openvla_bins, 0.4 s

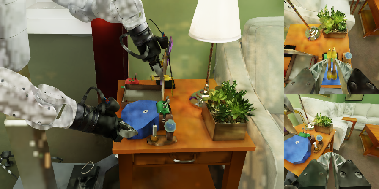R -29 126 866, 78 30 55, 39 45 -80, 7. L 72 -75 1059, 44 78 44, 4 47 -88, 21. Camera 681, 0 -87 -49

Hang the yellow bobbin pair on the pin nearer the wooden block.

128 128 128 128 128 128 16 130 130 126 128 128 128 37
